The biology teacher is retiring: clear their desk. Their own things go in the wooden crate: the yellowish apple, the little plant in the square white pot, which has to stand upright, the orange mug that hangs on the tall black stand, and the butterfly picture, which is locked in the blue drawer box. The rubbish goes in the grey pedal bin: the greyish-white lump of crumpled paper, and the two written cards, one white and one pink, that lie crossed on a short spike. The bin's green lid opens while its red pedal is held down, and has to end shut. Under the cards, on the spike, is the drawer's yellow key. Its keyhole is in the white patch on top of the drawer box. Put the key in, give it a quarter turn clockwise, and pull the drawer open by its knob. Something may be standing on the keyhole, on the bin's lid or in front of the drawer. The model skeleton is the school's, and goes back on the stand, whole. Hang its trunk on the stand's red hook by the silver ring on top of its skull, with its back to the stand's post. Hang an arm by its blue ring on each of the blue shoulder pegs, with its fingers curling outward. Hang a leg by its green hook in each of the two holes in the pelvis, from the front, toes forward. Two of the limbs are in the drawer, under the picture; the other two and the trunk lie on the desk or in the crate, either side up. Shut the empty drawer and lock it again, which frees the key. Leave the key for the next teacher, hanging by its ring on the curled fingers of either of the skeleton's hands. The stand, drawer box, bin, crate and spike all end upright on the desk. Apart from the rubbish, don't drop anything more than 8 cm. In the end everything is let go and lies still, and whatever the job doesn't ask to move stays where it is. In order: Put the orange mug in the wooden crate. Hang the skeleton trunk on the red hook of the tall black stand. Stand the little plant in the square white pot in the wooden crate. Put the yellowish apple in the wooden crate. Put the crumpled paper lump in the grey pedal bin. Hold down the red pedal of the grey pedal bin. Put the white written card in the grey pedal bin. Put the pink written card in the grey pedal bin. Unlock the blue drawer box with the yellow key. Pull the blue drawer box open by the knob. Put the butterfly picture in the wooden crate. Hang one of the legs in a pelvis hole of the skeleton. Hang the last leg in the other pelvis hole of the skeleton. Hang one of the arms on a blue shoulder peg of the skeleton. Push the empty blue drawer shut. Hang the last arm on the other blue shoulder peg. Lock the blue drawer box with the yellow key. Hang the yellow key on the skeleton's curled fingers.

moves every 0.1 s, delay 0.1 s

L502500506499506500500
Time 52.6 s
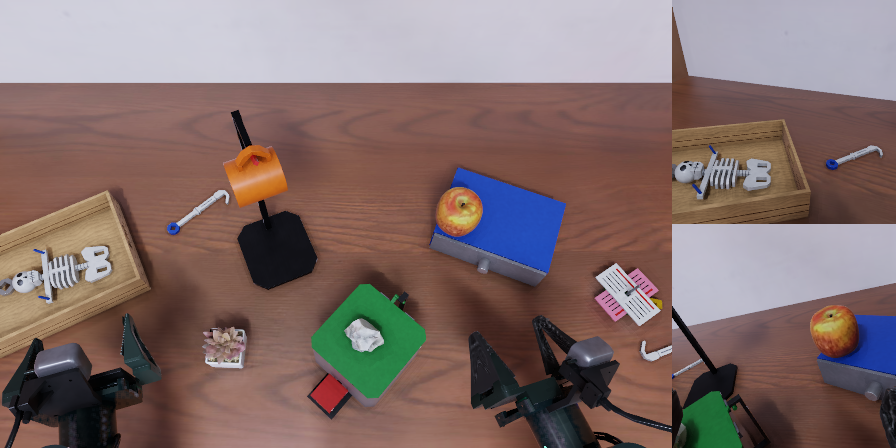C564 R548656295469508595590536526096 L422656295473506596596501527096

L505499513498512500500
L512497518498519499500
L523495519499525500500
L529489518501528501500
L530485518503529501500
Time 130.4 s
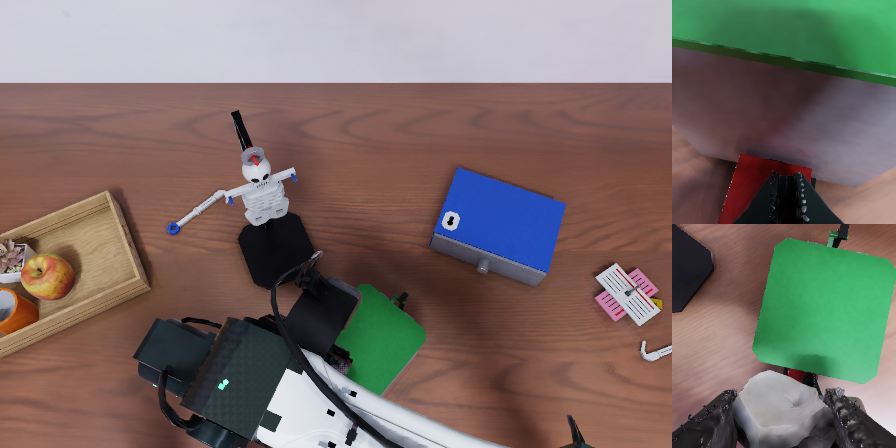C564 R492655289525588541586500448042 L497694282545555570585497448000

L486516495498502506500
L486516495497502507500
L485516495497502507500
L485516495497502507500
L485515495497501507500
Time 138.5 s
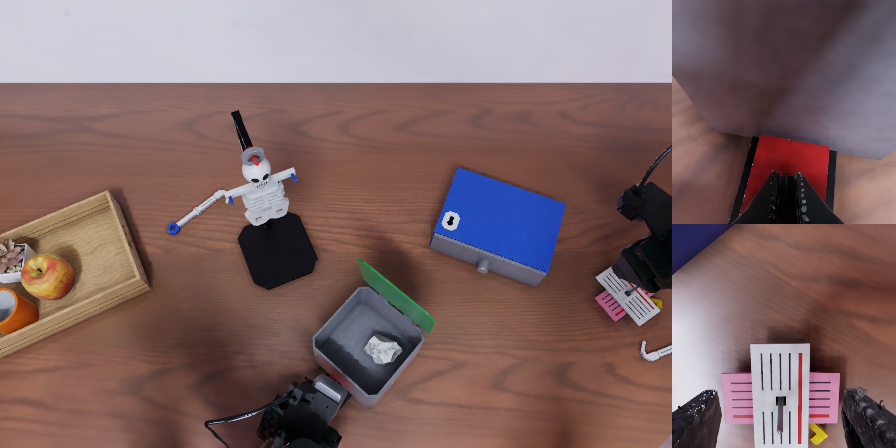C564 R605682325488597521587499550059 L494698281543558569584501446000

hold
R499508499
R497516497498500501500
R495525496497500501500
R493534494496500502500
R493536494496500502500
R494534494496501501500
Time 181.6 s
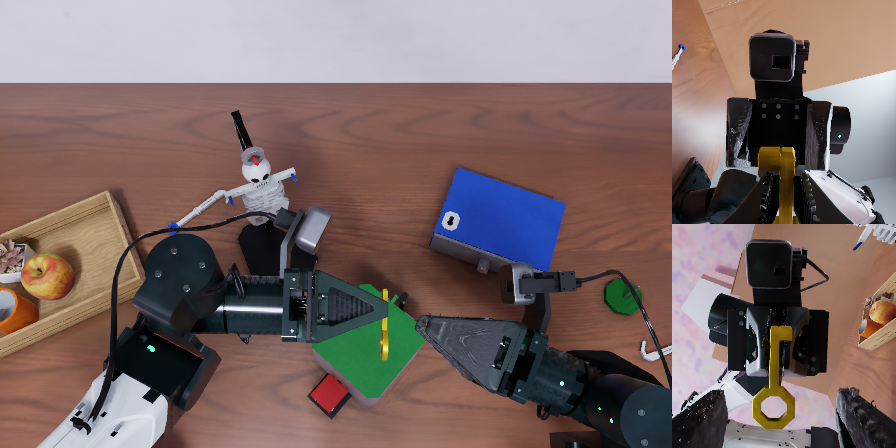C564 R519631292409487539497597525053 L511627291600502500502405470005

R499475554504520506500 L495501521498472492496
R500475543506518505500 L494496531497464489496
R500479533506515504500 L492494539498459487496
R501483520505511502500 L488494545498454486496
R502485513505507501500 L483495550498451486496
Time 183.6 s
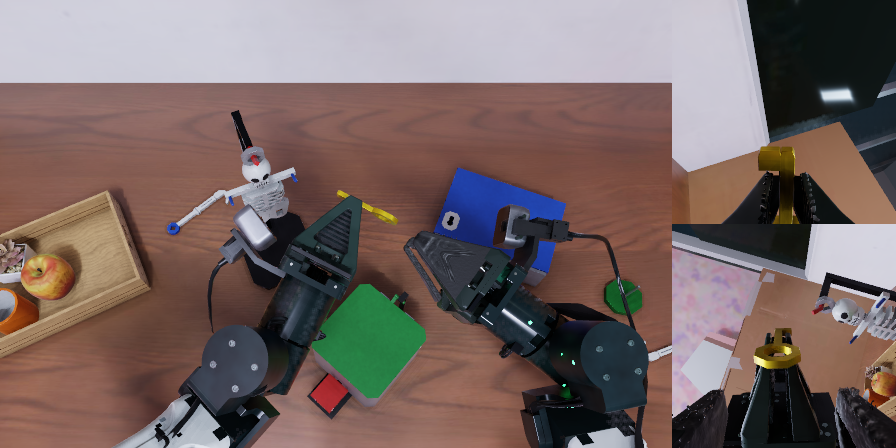C564 R517624308420480556497596529053 L504620318547472584504406467005

R490499506499499499500
R487498510
R488500512
R489501512
R489502512498502499500
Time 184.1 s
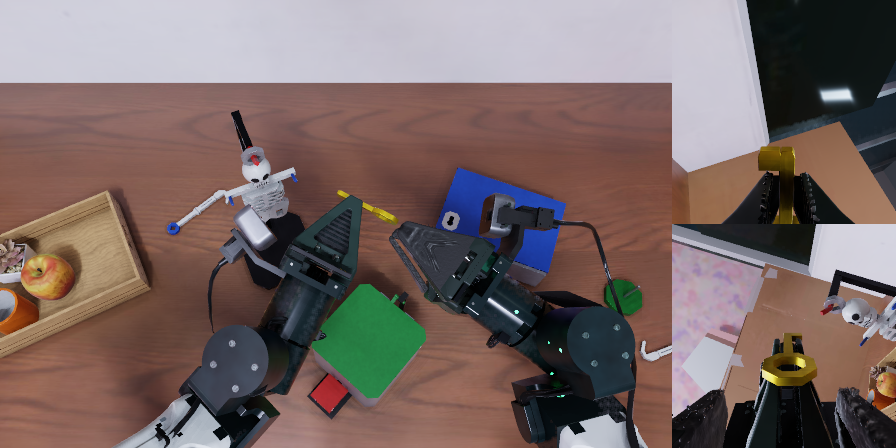C564 R512622310419480555497595530053 L504620318547472584504406467005

R491503512498502499500
R493503511499503499500
R495504509498502499500
R496504508
R498503506499501500500
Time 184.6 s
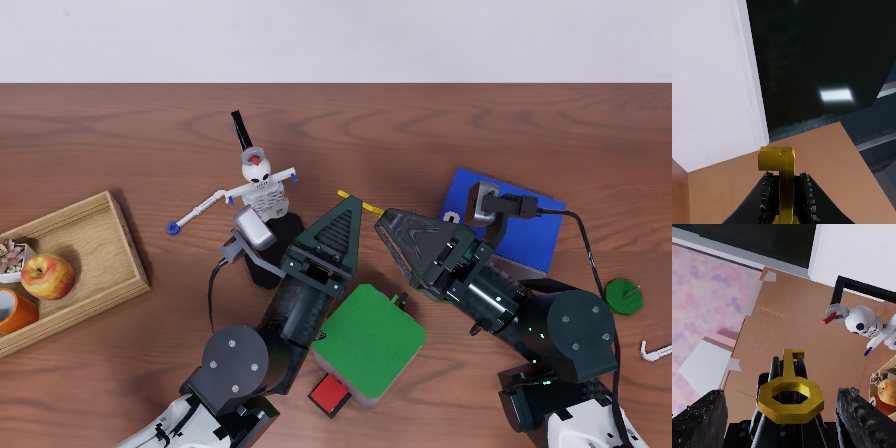C564 R509621313419480556498595530053 L504620318547472584504406467005

R499503504
R499504502
R499504502
R499504502
R500504502
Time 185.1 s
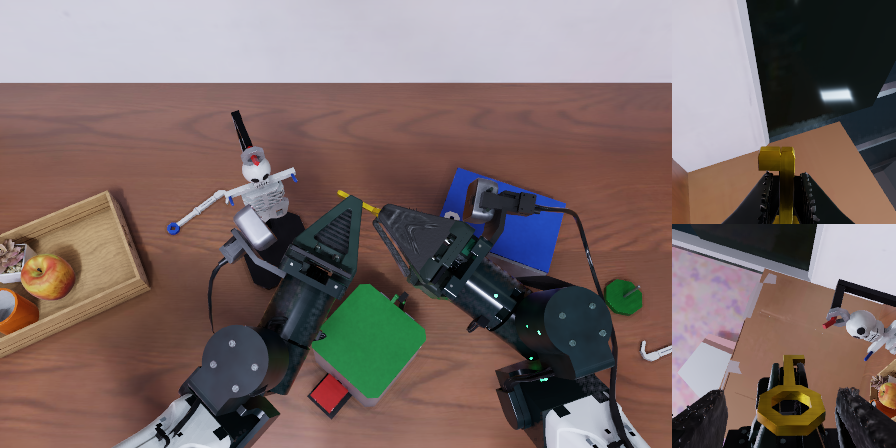C564 R509621314420480556498595530053 L504620318547472584504406467005

R500504502
R500503501
R500503501
R500502501
R500502501
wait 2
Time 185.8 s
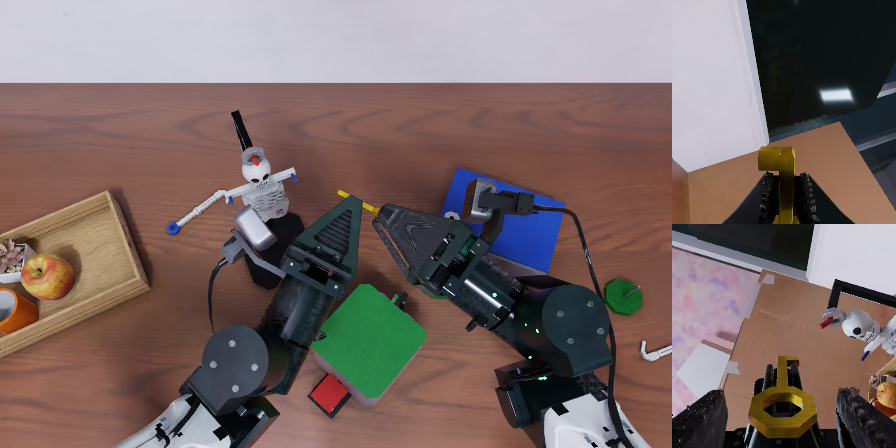C564 R509621314420481556498595530053 L504620318547472584504406467005

hold
R500500500500500500460
R500501500500500500460
R500500500500500500468
R500500500500500500474
R500500500500500500474
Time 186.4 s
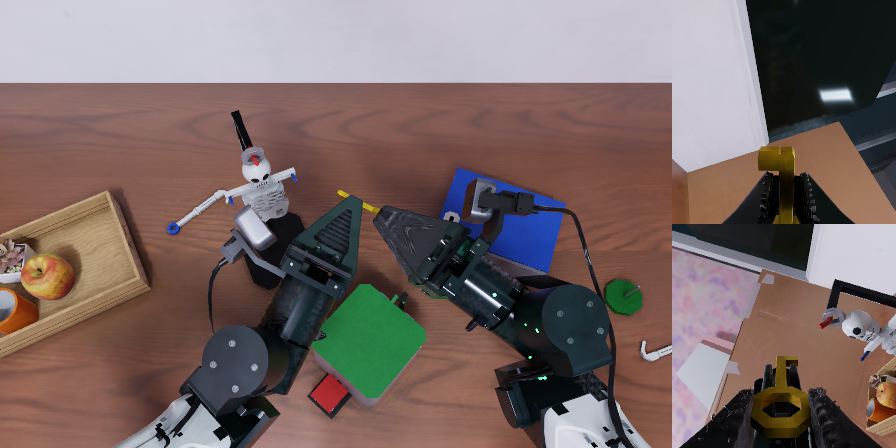C564 R509621314420481556498595530027 L504620318547472584504406467005

R500500500500500500474
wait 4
L500501500499500500518
L500501500499500500518
L500500500500500500513
hold
hold
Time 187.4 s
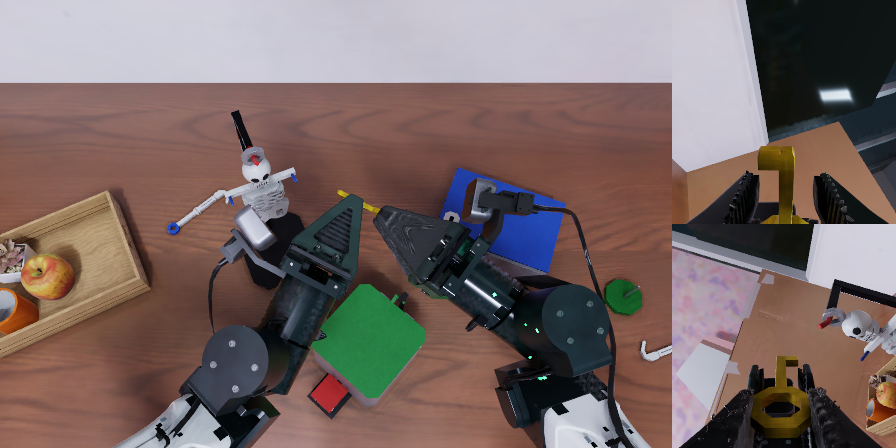C564 R509621314420481556498595530027 L504620318547472584503406467022

hold
L494505490
L488509481500501501500
L484513474
L481510473
L485507479
L487505485501498500500
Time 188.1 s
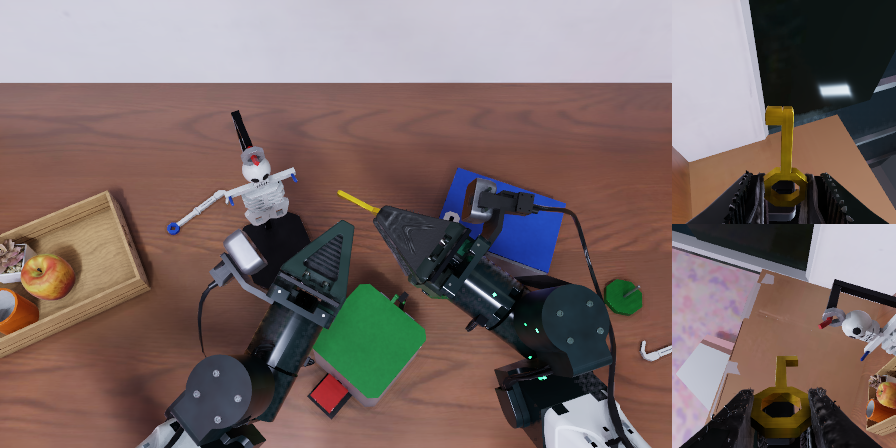C564 R509621314420481556498595530027 L501622310549472583502406467022

R509506510503499493490 L490505491
R519511520505497486490 L492506494500497501500
R523521522510491475490 L493506496500498502500
R519526515514483467490 L493505496
R512524505517479467490 L493505496
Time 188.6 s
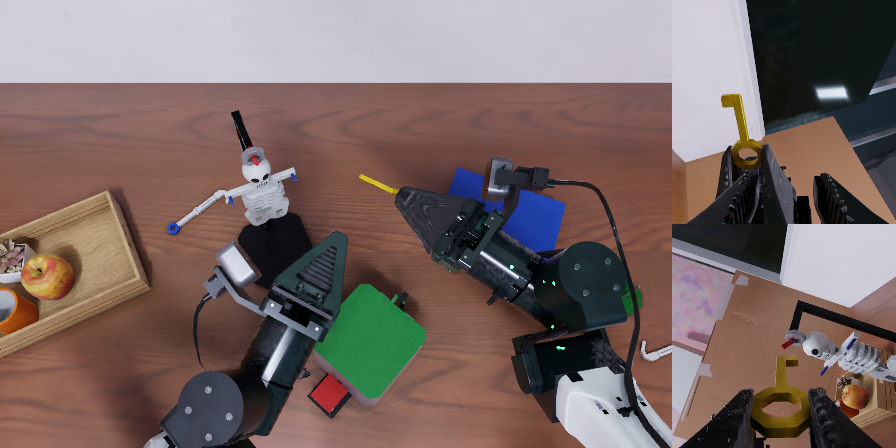C564 R517629325417499555517595526027 L500622308548471583501406467022

R508517499521478471490 L494506497500498502500
R508513499522479475490 L495505498
R510513502522481477490 L497504499
R512512506524482478490 L498501499
R513511509526483478490
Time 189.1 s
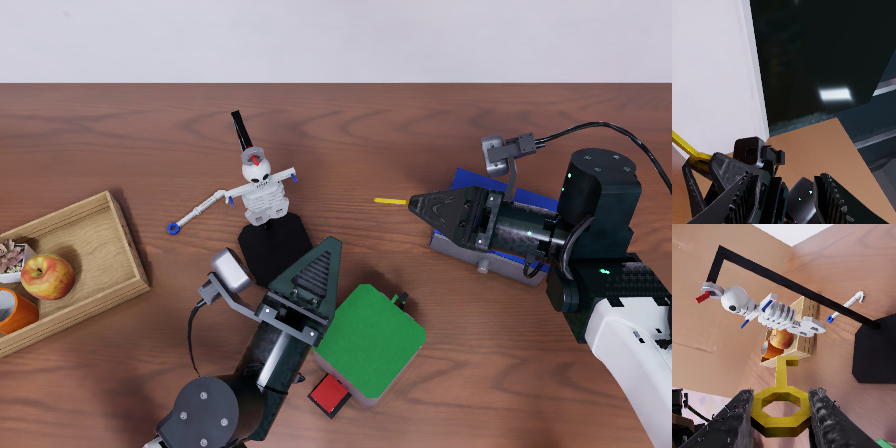C564 R522640327410527535540584536027 L499623308547473584503406467022

R513511511527483478490
R514512513526484478490
R516514515525485478490
R517516516523486478490
R518519516520486477490
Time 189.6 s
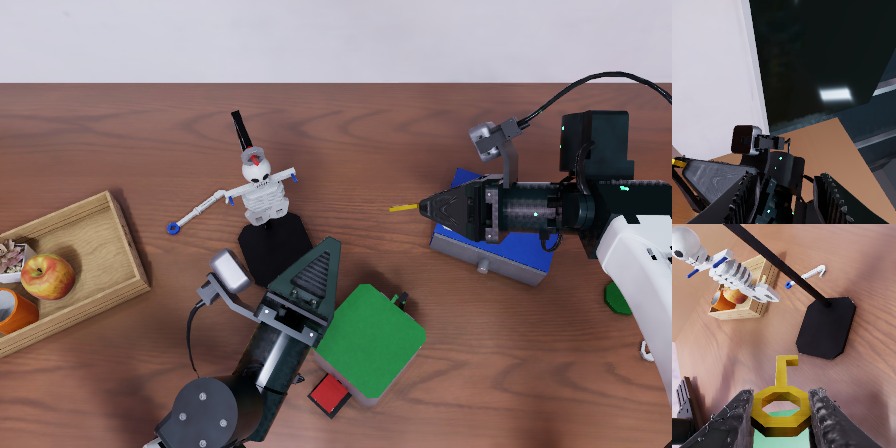C564 R527647331416549524552561560027 L499623308547472584503406467022

R518522516518486477490
R522530520519483470490
R526537522519480464490
R530544522519479460490
R533548519517478458490
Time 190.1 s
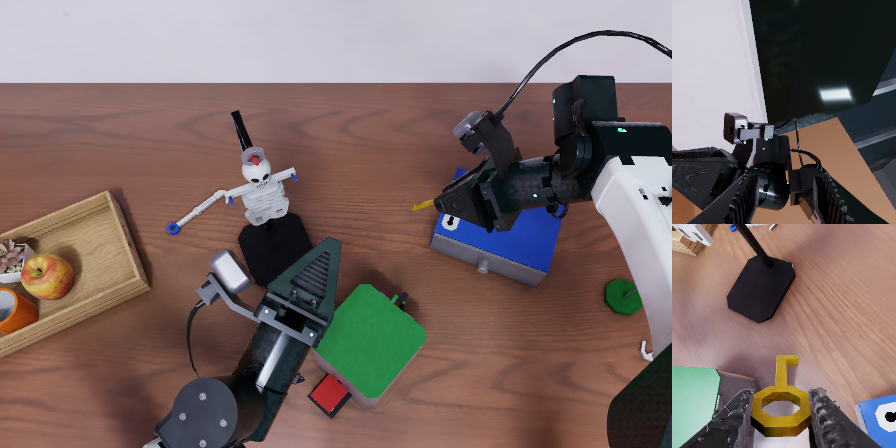C564 R535657339434572520555529578027 L499623308547472584503406467022

R529545513513481464490
R527541511510484470490
R521531509507490480490
R516525505503494487490
R508518499500497493490
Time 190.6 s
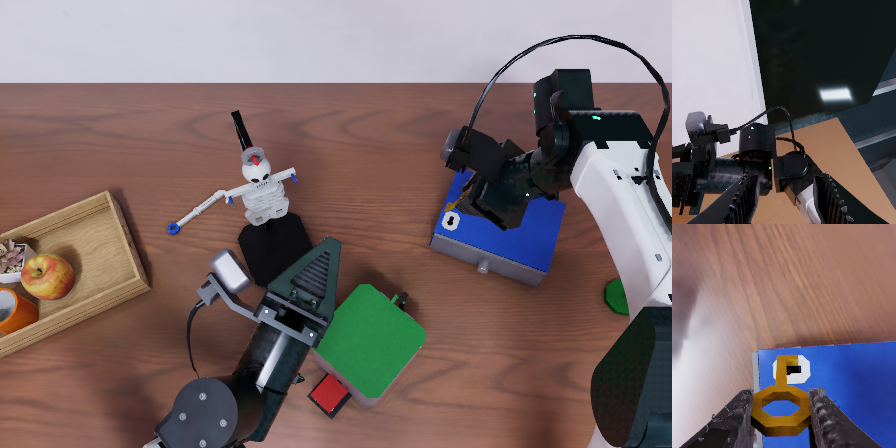C564 R544669345460589524545497589027 L499623308547472584503406467022

R504515495498498497490
R501513493497499500490
R499513492496499501490
R499512492496499501490
R499512493496500501490
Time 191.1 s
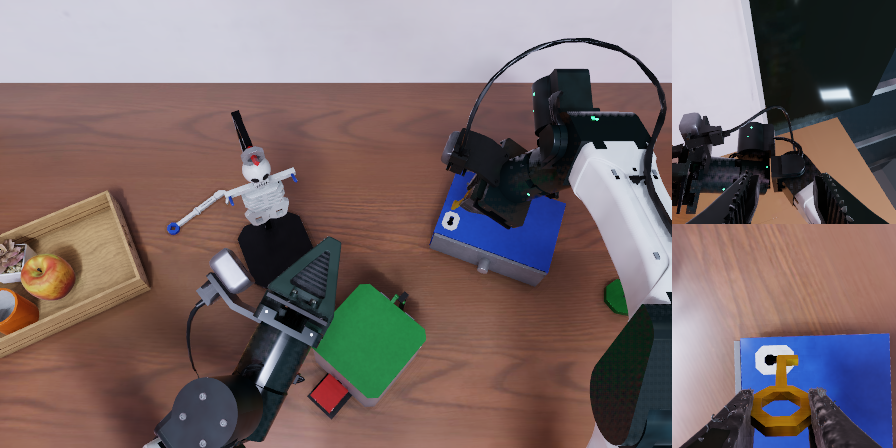C564 R545671345463590524544494590027 L499623308547472584503406467022

R499509494496500501490
R499506497
R499504498
R499502498
R499501498
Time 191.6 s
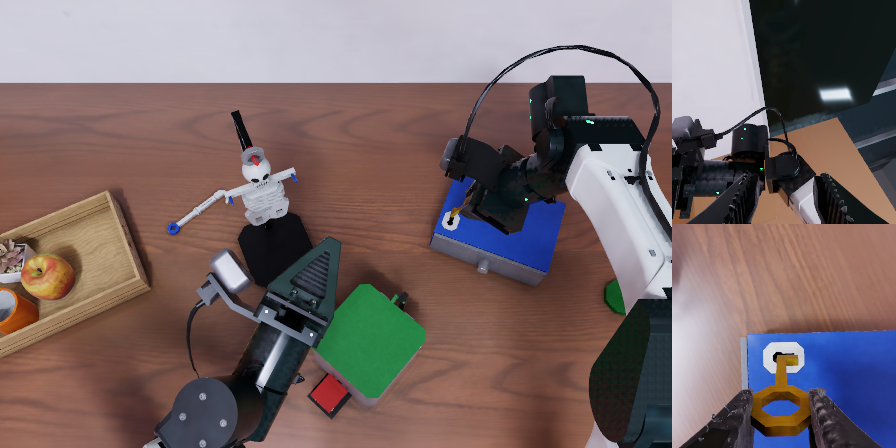C564 R545673344463590522543496590027 L499623308547472584503406467022

hold
hold
hold
hold
hold
hold
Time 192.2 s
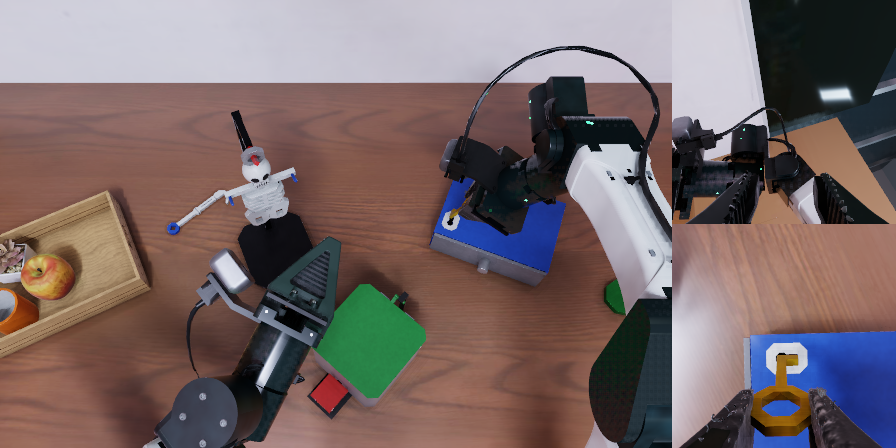C564 R545673343462590521543498590027 L499623308547472584503406467022

R500503500
R501506499499500500490
R501508500
R501508501499499499490
R501506503
R501504503
R501500504
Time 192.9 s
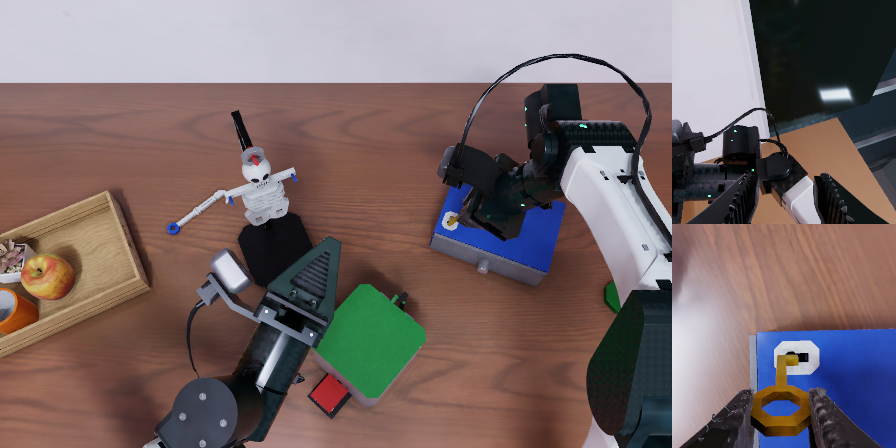C564 R545677342462591518543501590027 L499623308547472584503406467022

R501498504
R501498504
R501498504
R501498504
R502498504
R502499503
R501499502
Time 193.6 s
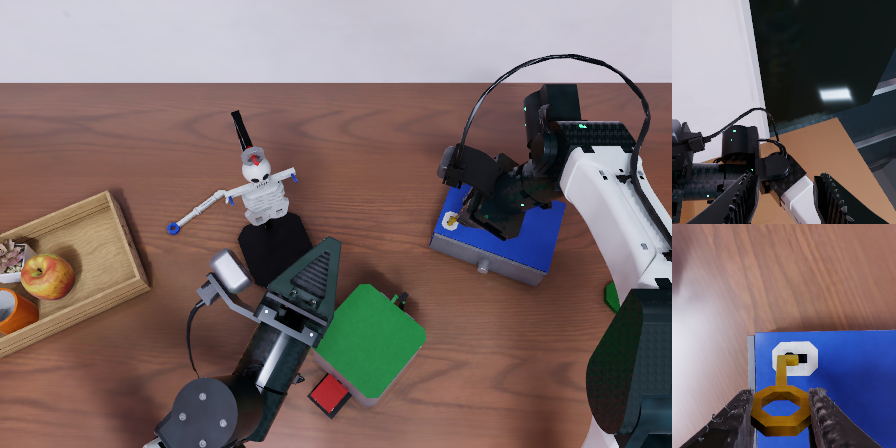C564 R545677343462591518543500591027 L499623308547472584503406467022

R501499502
hold
hold
hold
hold
R501501501
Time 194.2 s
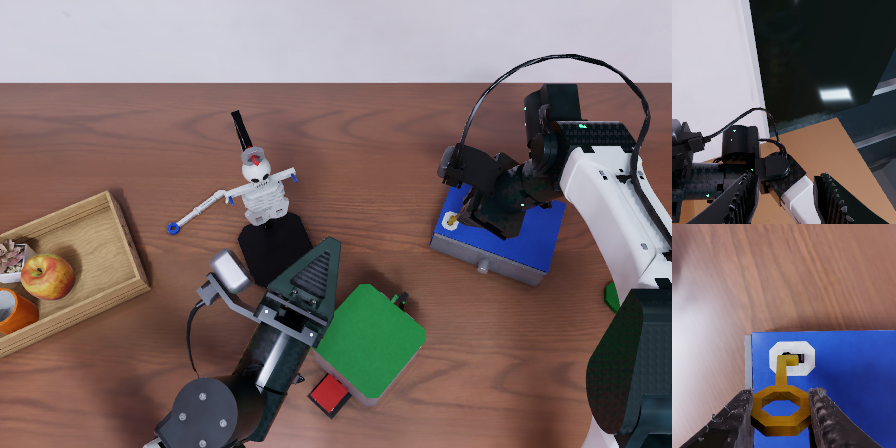C564 R545677343462591519543499591027 L499623308547472584503406467022

R501502501
R501503502
R501504501
R501505500
R502503499499501500490
R503502498
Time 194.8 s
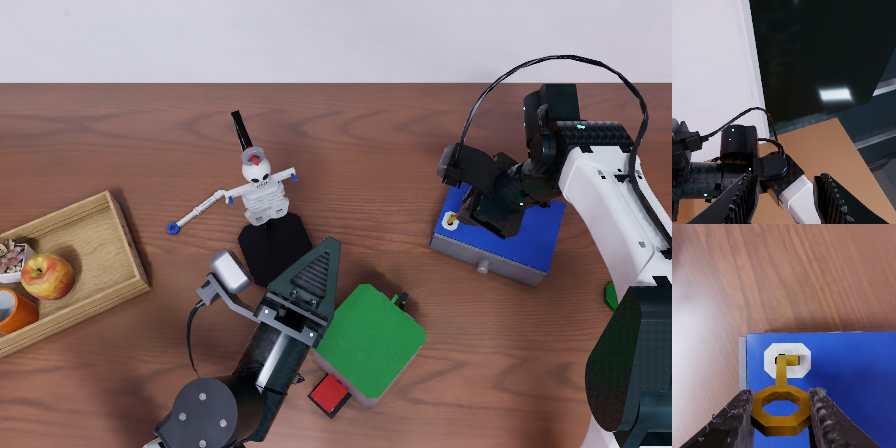C564 R545677344462591519542498591027 L499623308547472584503406467022

R504503497498502500490
R506503496497502501490
R506503496497502501490
R506503496497502501490
R504502496
R503502496
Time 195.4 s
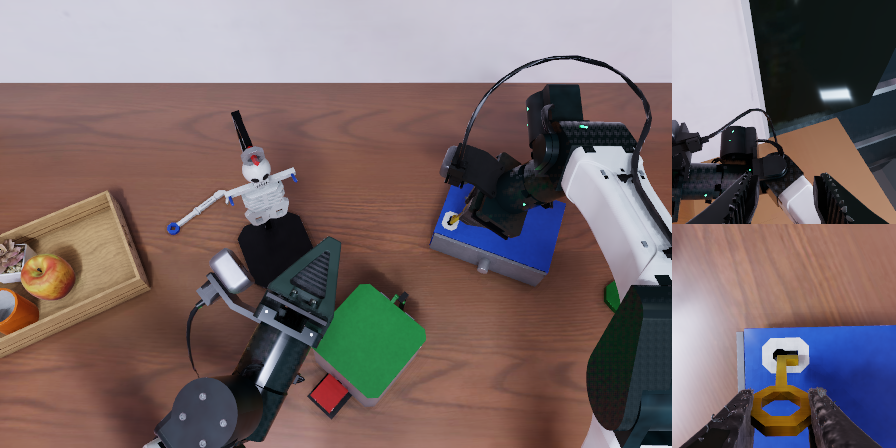C564 R546678344462591519543499590027 L499623308547472584503406467022

R503502496
R504502496
R503502496
R503502497
R503502498
R502503498
R501502498
R500502498
